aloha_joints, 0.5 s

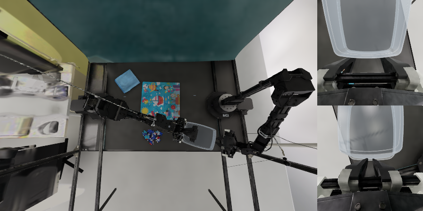R joints 92 -5 45 -34 61 127, -246 -364 86, 8 49 -87, 97 -25 -6, 8. L joints -17 47 -31 2 47 -1, -185 -160 52, -12 -45 -88, -96 28 -1, 63. Camera -156 -10 807, 20 2 -98, 0 -100 -2
[-0.302, 0.821, -0.548, 0.027, 0.820, -0.015, 1.00, 1.608, -0.080, 0.785, -0.592, 1.059, 2.213, 0.12]

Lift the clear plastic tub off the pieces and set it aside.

[-0.282, 0.893, -0.616, 0.003, 0.774, -0.003, 1.00, 1.658, 0.034, 0.839, -0.617, 0.998, 2.330, 0.10]
